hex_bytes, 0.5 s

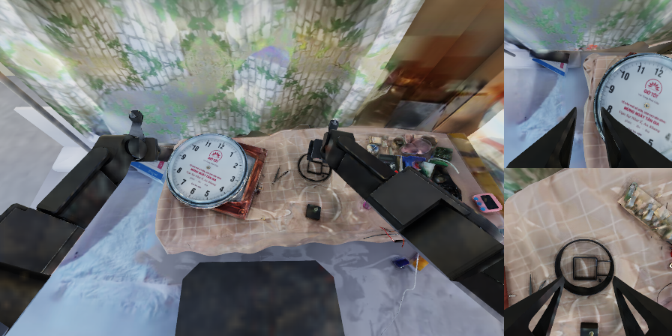R 250 616 392, 5 96 27, 97 1 -24, 74. L -319 539 373, 0 85 52, 100 0 1, 37. Base. Camera 686, 0 87 50, 100 0 0

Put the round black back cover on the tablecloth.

78FBB96388279AB7173DC8008008008008008009F48018007F8
